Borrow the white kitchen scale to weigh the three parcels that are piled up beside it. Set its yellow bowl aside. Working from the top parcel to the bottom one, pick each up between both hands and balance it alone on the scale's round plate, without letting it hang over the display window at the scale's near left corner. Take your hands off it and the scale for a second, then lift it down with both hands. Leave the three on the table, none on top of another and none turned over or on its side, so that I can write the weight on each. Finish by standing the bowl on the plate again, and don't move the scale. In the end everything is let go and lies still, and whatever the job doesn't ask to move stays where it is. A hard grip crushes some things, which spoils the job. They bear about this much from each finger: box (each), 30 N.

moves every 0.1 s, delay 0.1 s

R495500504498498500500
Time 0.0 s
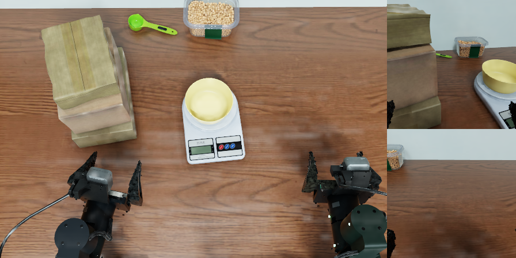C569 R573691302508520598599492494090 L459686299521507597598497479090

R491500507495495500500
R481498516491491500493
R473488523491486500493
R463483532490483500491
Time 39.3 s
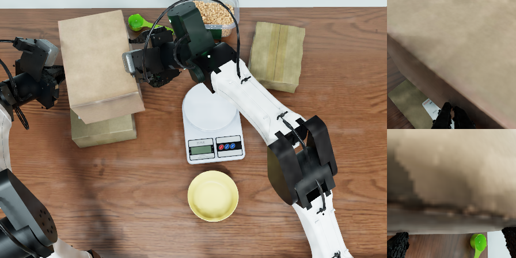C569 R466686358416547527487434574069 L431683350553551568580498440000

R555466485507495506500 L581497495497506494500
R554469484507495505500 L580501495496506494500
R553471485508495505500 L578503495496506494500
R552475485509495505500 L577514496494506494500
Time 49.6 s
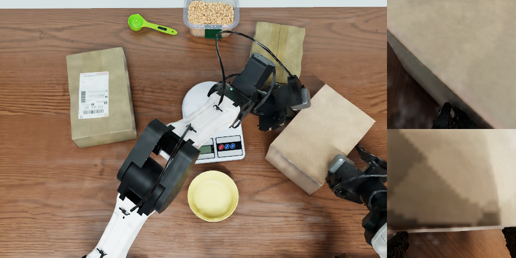C569 R588716307482551584552432552069 L562715332584554496500493400000

R483501496503494503500 L517516448490515496500
R483501496502494504500 L517516448490515497500
R482501496501494504500 L517517447489515497500
R482501496501494504500 L517516447489515497500
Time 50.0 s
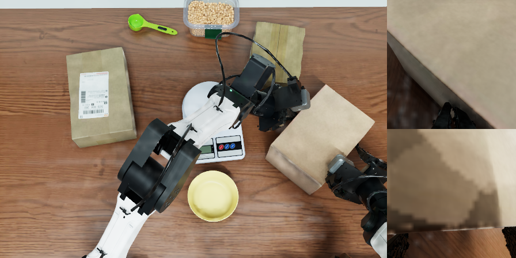C569 R588716307482550585552432551069 L563715333584553496499494400000

R482500496502494504500 L516516447489515498500
R482500496501494504500 L516516447489515498500
R482501496501493504500 L516516447489515498500
R482500496502493504500 L516516447489515498500
R485496497502494502500 L515510453490514498500
R488492499503495500500 L513505458491512498500
R494490500503497498500 L508497470494509498500
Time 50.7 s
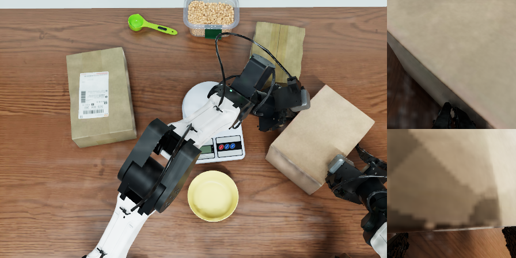C569 R588716307483551584552432552069 L562715332584553496499494400000

R501488501504499496500 L503489484497505498500
R509485500504502496500 L497481495499502497500
R515482498504504495500 L491472507501500496500
R517472496504503495500 L489460510502500496500
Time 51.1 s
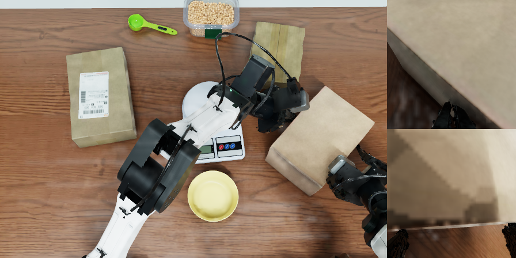C569 R589715306485552584553432551069 L562716331584554494499492400000

R515465493504502496500 L487450513503499496500
R511455495505499495500 L488443513504500495500
R506449496506496494500 L490442509504501495500
R497443501506492494500 L486452505504499497500
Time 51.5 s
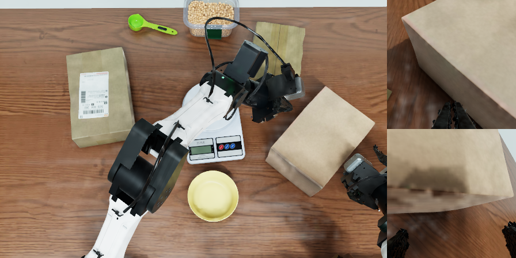C569 R594706303489553584557434549069 L557706336583555497502491400000

R490440504505489493500 L481463503503498499500
R479435510505487493500 L469468505503495500500
R470432513505486493500 L459470507504493501500
R454438519503485495500 L444473507504491501500
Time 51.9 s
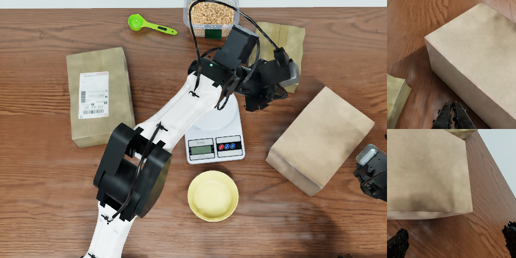C569 R591687304482553583552433554069 L550694339584554502506494400000

R446447523501486496500 L435476507504491502500
R439463526498488498495 L428482505503491502500
R437475529496491499495 L426486504504492501500
R435488530495493499495 L425491501504493501500
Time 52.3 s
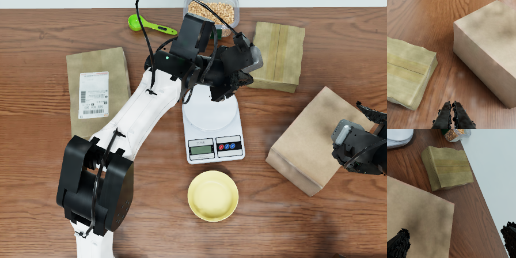C569 R570669313464551578535430562066 L528685344582555515519499402000

R434492532497495499500 L425493499503494500500
R433498532498497498500 L427496498504495500500
R432503531498497498500 L428498497504496499500
R433508531499497498500 L430503496504496499500
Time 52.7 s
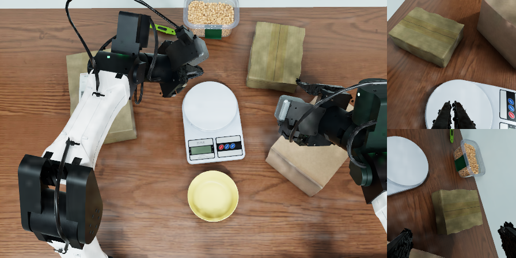C569 R543668324453555569524432570063 L500682347578557527532503405000

R433511531500496498500 L430506496504496499500
R432515530500495498495 L431514496503496499500
R431517530500494498495 L432520498502497499500
R430521529500493498500 L433523498503497498500
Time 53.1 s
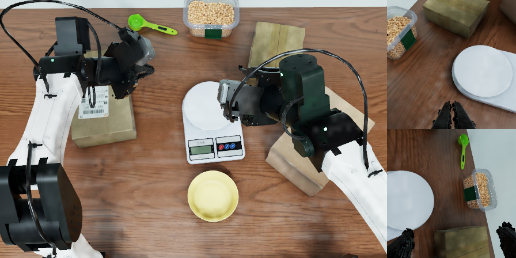C569 R518674334447557563515434573060 L473684349573557538542506409000

R429523528501491498500 L433526501504496498500
R429527525501490499500 L433529501504496498500
R429530523502488499500 L433530499504495498500
R433535523502488499494 L433531498506495499500
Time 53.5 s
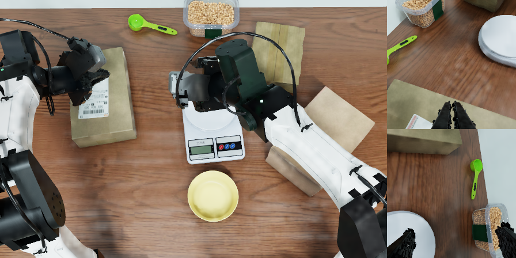C569 R493684345440559555506435576059 L446690350567557547551510415000

R435539523501487499495 L434530498507494501500
R443540520501487499500 L439532497507494502500
R449540517501487499500 L444533497506494502500
R460534512502488500500 L455532496505495501500
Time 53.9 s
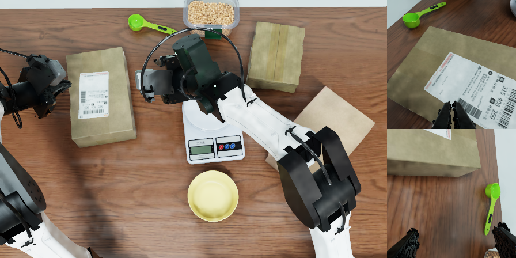C569 R474700354436561547497437577054 L422700349559557557560517422000

R468529509502489500500 L464529497505495501500
R477519503502491500500 L479523497503497499500
R482510499502492500500 L491521495500499497500
R487502496502494500500 L501520494498501495500
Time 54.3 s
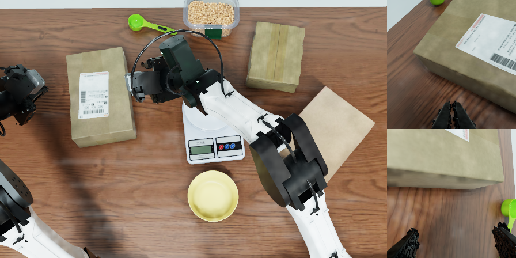C569 R466712359433561542491437577054 L407705349551556565564525428000

R489498495502495500500 L505517495499501495500
R492499494502496500500 L506514496499501495500
R493501493501496500500 L507513495499501495500
R493502493501496499500 L508513494498501494500
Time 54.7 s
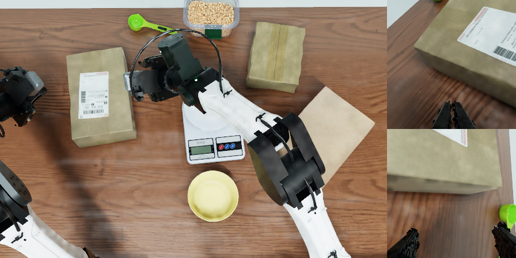C569 R465711360431560541490436576054 L406706349551556566564526428000

R493502493501497499500 L508513494498501494500
R494502494 L507512495498501495500
R496502496 L504508497499501496500
R499502498 L502503498
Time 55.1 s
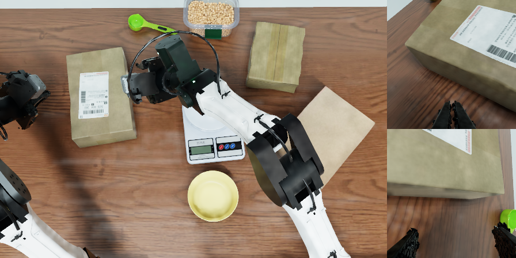C569 R463711358430560540488436575054 L408709348553555564565522427000

R501502500
R501502500
R501502500
R501502500
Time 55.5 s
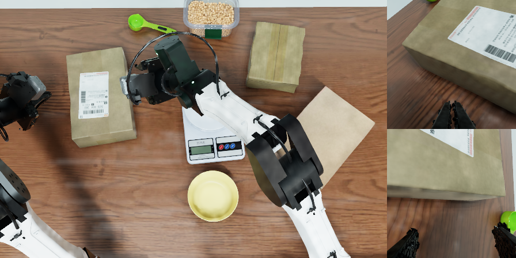C569 R463711358430560539487435575054 L408709347555554564565522427000

R501502500
R501502500
R501502500
R501502500
R501502500
hold
hold
R501502500
R501502500
R501502500
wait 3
R499508500 L503507501
R496515499 L506513502499500500500
R491523498 L510520503
R488527496 L512525505
R487524496 L513527504
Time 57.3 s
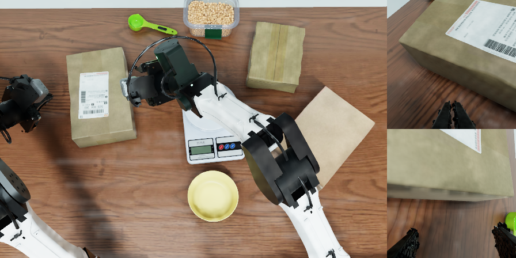C569 R462716358430560540487435575054 L408713347554553565565524428000

R488516497 L514525504497500499500
R491503501 L510516503497499499500
R494494503 L507509503
R495490504 L504505503
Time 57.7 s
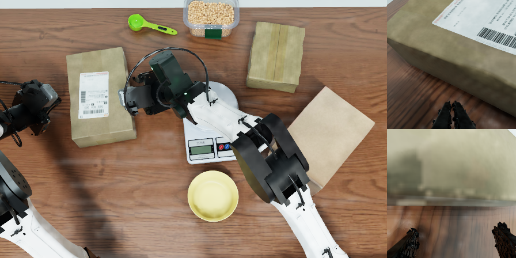C569 R459725356431562538486437577054 L411719348554553565565523427000

R495489504502501502500 L504503504
R495489504502501502500 L504503503
R495489504 L504503503
R493495503 L505507503
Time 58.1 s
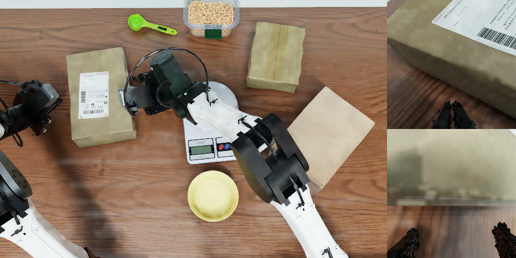C569 R459725356431562538486437577054 L412719348554554565565522427000

R491501502 L506510502
R486508497500499501500 L512515501498500499500
R483514492499498500500 L517517500498501498500
R478506486499495502500 L521510500499503496500
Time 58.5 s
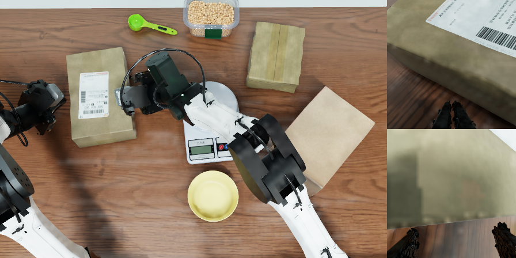C569 R456725356430560539487436576054 L414722349554554565565523427000

R474495481499492504500 L523502500499504494500
R472475479501490506500 L522485502502506494500
R468457476502489508500 L523470505505507495500
R468437476503489509500 L521453507508507496500
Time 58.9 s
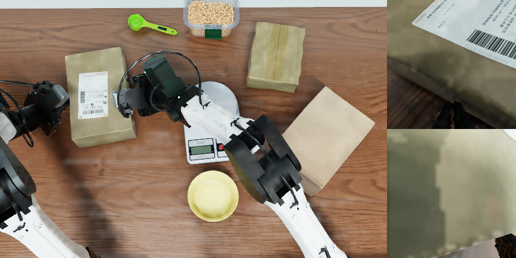C569 R455726356430560539487436576054 L416724349554554564565521427000

R468417477505489511500 L519436510510507498500
R468414477506488512500 L518433513512507498500
R467413478507488512500 L516436515513507499500
R467421478507488512500 L517449514512507498500
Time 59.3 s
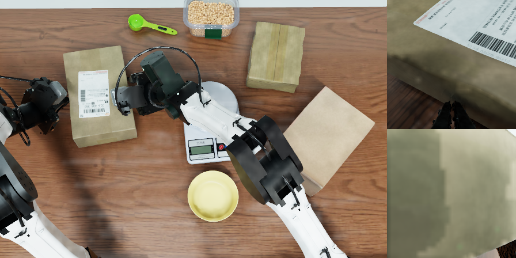C569 R455723356432562538487438577054 L417717348555555563565520427000

R468432477506488511500 L518460511510507497500
R469439476506488511500 L518465510509507496500
R469440476506488511500 L518465510509507496500
R469440476506488511500 L518465510510507497500
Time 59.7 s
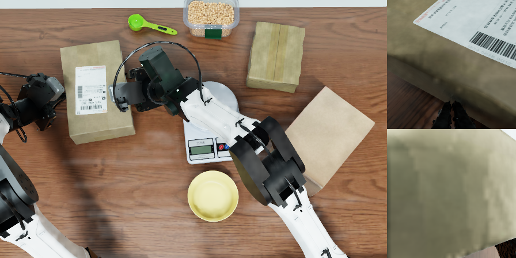C569 R455719356431562539487437577054 L417714349554555564565521427000

R469441476506488511500 L518466510510507497500
R470443476505488511500 L519468509509507496500
R471448476504488510500 L519471508509507496500
R471450476504488510500 L519473507508507496500
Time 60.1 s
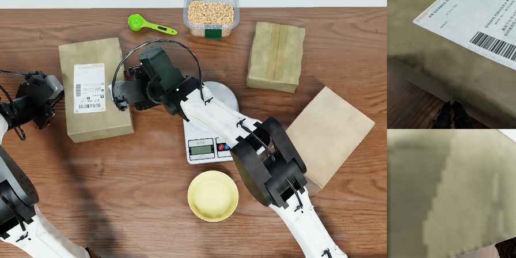C569 R455717356431561540488436576054 L416712349554554564565522427000

R471451476504488510500 L520473507508507496500
R471451476504488510500 L520473507508507496500
R480450480504488510500 L524476504508507495500
R489449484505489510500 L529478502507507495500
R504446484505489510500 L543474501506508494500
R517447484504490509500 L557472499505509493500
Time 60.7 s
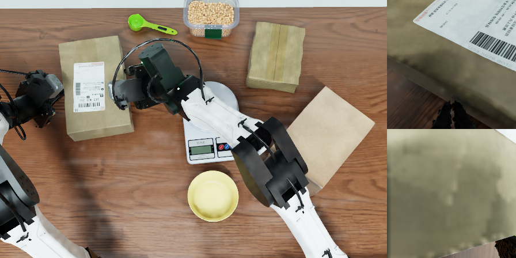C569 R456715356431560540488435575054 L417711350554553565564524427000

R531447484504490509500 L571469499504509493500
R539447484504490509500 L578466499503509493500
R544449483504490509500 L583468497501509492500
R545452483505490509500 L583471497500508492500
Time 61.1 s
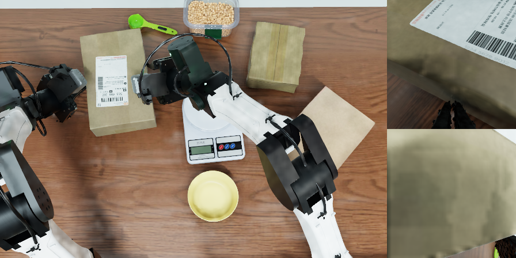C569 R473708358432559543491435575054 L434705352557551564560528425000

R544457482505490509500 L583476496498507492500
R544462482505489508500 L582480495497507493500
R543467482505489508500 L582485496497507493500
R543470482505489508500 L581490496497507494500
